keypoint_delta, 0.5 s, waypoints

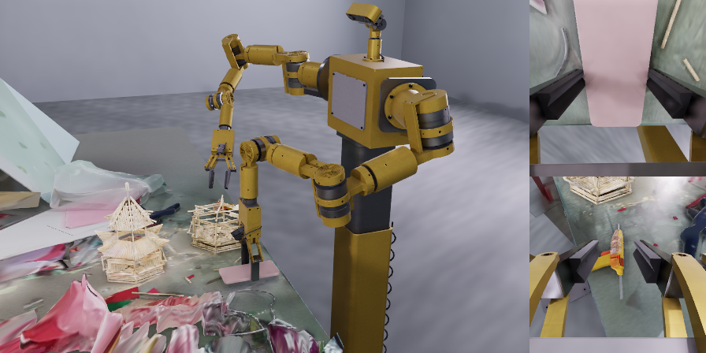R -173 780 2038, -7 74 -67, -99 0 10, 47. L -43 850 1509, 0 100 2, -33 -2 95, 79. Camera 869, 0 34 94, 100 0 0

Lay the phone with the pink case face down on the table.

R500500500504500500496500500 L503507497508503484495498502
